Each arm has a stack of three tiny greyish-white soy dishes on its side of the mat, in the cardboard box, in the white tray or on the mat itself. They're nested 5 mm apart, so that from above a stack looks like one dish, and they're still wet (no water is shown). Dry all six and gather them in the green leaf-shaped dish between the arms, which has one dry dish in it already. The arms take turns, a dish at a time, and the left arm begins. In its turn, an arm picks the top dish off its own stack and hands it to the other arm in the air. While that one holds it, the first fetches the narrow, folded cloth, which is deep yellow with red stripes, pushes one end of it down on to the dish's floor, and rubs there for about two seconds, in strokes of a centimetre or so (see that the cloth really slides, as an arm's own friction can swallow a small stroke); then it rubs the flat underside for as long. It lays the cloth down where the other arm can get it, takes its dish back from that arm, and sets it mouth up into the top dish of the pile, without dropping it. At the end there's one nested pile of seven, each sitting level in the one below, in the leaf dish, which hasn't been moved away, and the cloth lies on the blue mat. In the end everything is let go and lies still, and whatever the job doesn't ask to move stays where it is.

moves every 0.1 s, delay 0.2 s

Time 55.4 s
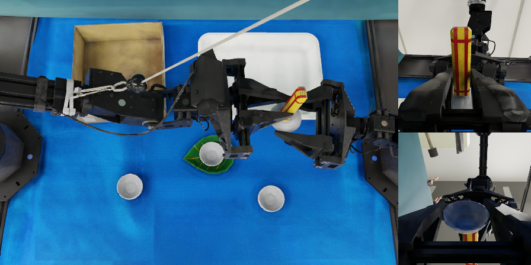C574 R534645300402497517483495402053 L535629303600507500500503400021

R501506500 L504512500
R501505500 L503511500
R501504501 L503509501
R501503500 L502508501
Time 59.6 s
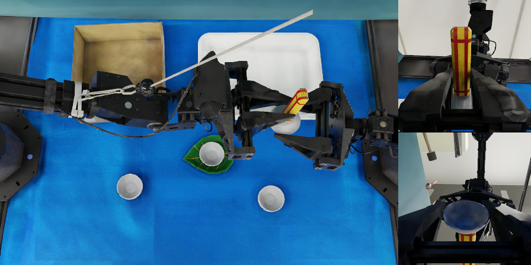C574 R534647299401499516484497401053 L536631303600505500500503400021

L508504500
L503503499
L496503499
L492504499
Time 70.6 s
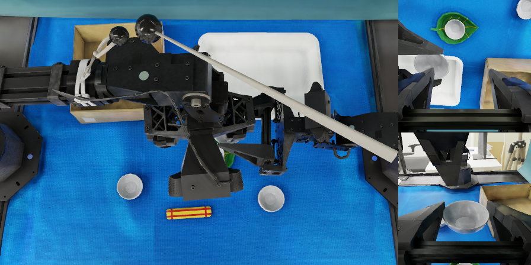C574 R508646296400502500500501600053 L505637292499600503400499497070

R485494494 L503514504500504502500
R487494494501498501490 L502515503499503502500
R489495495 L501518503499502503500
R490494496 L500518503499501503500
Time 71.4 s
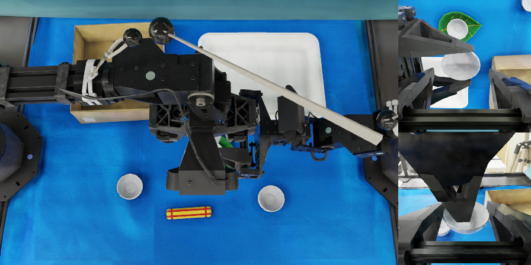C574 R500646294400503499499501600053 L507640293499600503400499504070

R498494497 L499512501
R499494497 L499509501
R499493497 L499509501
R500494497 L498508502
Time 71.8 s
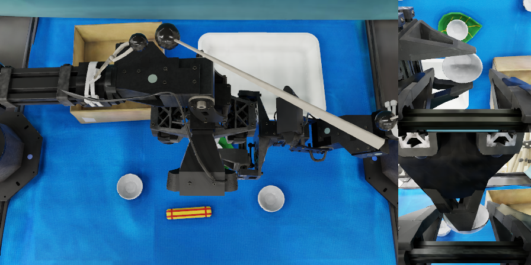C574 R499646294400503498499501600053 L507642293499600503400499505070

R500494499 L499509501
R500496499 L499507501
R500496499 L500506501
R500498500 L499504501
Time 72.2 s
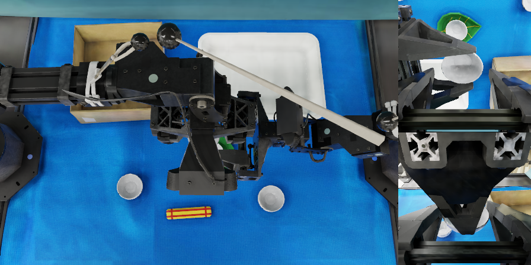C574 R499645293400502498498501600053 L507643293498600503400498505070

L499503500
hold
hold
hold
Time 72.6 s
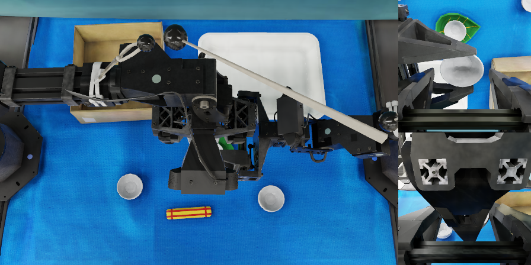C574 R499644293400502498498501600053 L507644294497600502400497505070

hold
L500500500500500500460
L500499500500500500460
L500500500500499500460
L500499500500500500460
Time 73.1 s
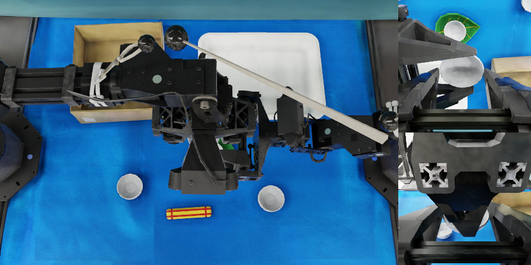C574 R499644293400502498498501600053 L506645294497600502400497505056

L501500500500500500460
L500499500500500500460
R500499500500500501518
R500500500500500500518
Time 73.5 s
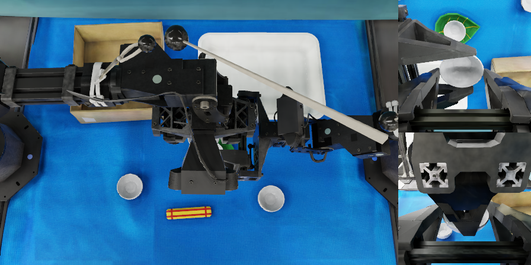C574 R499644293400502498498501600053 L506645294497600502400497505056

R500500500500500500516
hold
hold
hold
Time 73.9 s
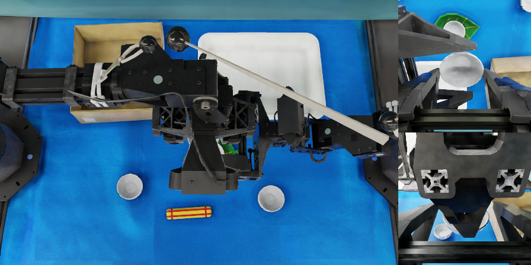C574 R499644293400501498498501600070 L506645294496600502400496505056

hold
R507501500
R515501500
R529503500 L501499500
R539505500
R537505499 L500500500
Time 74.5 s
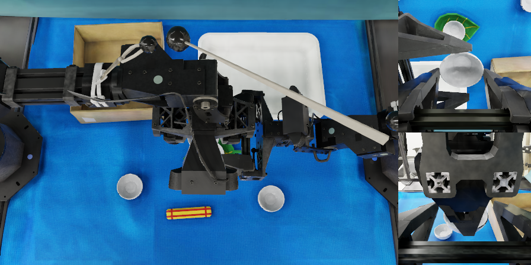C574 R501643293400500498498501600070 L506645294496600502400496505056

R539506500 L501506503500497500490
R541506499 L501512505500496500490
R544507500 L501516507500495500490
R544507500 L500524510500492501490
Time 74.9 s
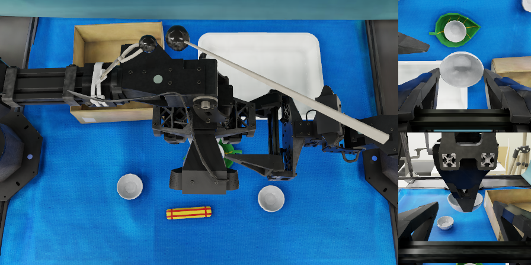C574 R514642292400500498498501600070 L507645294497600502400497504056

R545508500 L501529511500489501490
R544510501500500497500 L500532512500488502490
R544510501500501497500 L500529509500488502490
R544511501500501497500 L499526506500487502490
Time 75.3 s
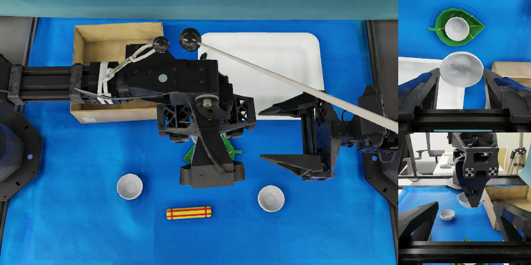C574 R529641292400498497497500600070 L508652298498600502400498494055

R538512501500501496500 L498520504500488501490
R530513501500501496500 L498520502500487501490
R524513500500500496500 L498522501500485501490
R515513500499500496500 L497524501500483501490
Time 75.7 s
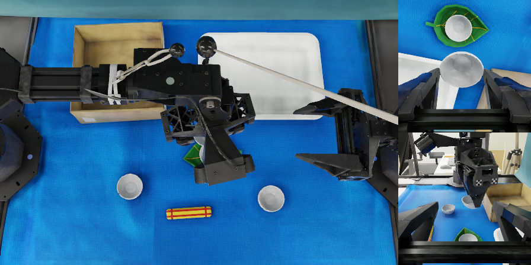C574 R543639292400497498498500600070 L508659300497600501402497479055

R507514501500500495500 L497523502500482501490
R502514502500501495500 L497523501500482502490
R501513502500501496500 L497522501500482502490
R501513501499501496500 L497523502500483502490
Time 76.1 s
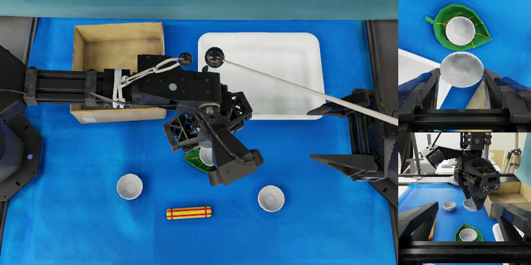C574 R547640292400497497497500600070 L508665301497600501409498459055

R501513501499500496500 L497520502500485501490
R500510499500500497500 L497516502500488501490
R499507500 L497514501500490501490
R499503500 L497513501500491501490
